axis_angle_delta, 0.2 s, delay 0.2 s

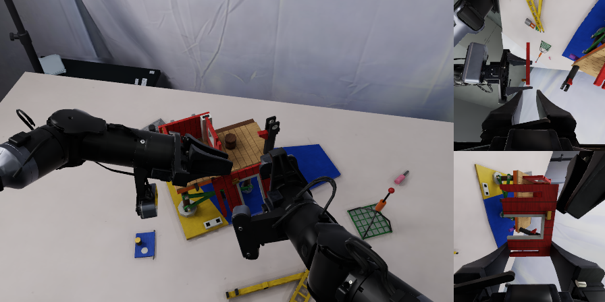R 303 -81 253, 80 32 -50, 40 33 85, 71. L 296 7 290, 19 -93 -32, 81 33 -49, 25. Camera -16 -55 734, 60 10 -79, 16 -99 0

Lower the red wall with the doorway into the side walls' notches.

right position: 0.0 0.0 0.0; rotation: -0.97 -0.22 -0.08 0.2; gripper: 3.0
left position: 0.0 -0.4 0.0; rotation: -0.56 0.41 -0.72 0.7; gripper: 2.4
